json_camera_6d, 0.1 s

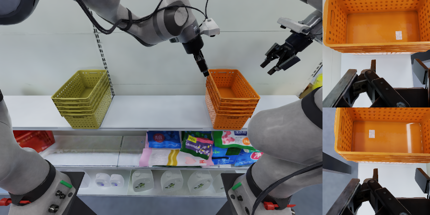R 465 -169 679, -49 64 59, 1 -67 74, 62. L 197 -165 688, 51 64 57, -3 67 -74, 62. Camera 628, -2 -74 -67
{"right": {"position": [0.465, -0.169, 0.679], "rotation": [-0.871, -0.367, -0.326, 0.006, -0.672, 0.740], "gripper": 0.062}, "left": {"position": [0.197, -0.165, 0.688], "rotation": [0.859, -0.362, -0.363, -0.029, 0.673, -0.739], "gripper": 0.062}}

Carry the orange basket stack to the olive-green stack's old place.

{"right": {"position": [0.465, -0.167, 0.680], "rotation": [-0.871, -0.367, -0.327, 0.007, -0.674, 0.739], "gripper": 0.061}, "left": {"position": [0.197, -0.164, 0.688], "rotation": [0.858, -0.363, -0.363, -0.029, 0.672, -0.740], "gripper": 0.061}}
